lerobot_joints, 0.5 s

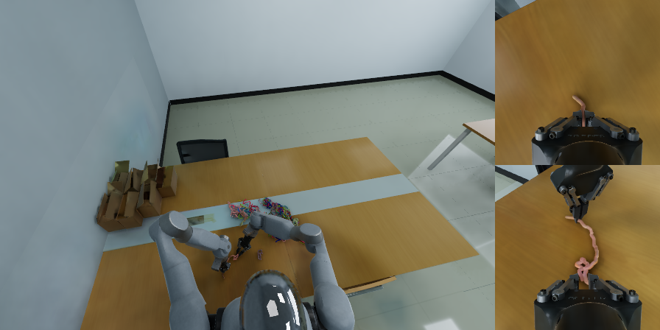R joints -2 82 -73 54 26 11 -64, 387 107 12, -43 48 -76, 75 67 0, 16. L joints -35 -64 126 -109 28 -21 29, 293 198 14, -16 6 -99, 34 94 0, 5. Camera -44 44 1339, 68 -2 -74, -5 -100 -2
{"right_j1.pos": -1.8, "right_j2.pos": 81.7, "right_j3.pos": -72.7, "right_j4.pos": 54.3, "right_j5.pos": 26.0, "right_j6.pos": 11.2, "right_j7.pos": -63.7, "right_grip.pos": 15, "left_j1.pos": -35.1, "left_j2.pos": -63.9, "left_j3.pos": 125.9, "left_j4.pos": -108.7, "left_j5.pos": 28.0, "left_j6.pos": -21.3, "left_j7.pos": 29.3, "left_grip.pos": 5}

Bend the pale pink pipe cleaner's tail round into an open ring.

{"right_j1.pos": -2.8, "right_j2.pos": 81.4, "right_j3.pos": -70.7, "right_j4.pos": 54.4, "right_j5.pos": 24.2, "right_j6.pos": 10.7, "right_j7.pos": -64.6, "right_grip.pos": 0, "left_j1.pos": -32.6, "left_j2.pos": -58.7, "left_j3.pos": 121.3, "left_j4.pos": -107.5, "left_j5.pos": 11.3, "left_j6.pos": -12.3, "left_j7.pos": 35.6, "left_grip.pos": 4}
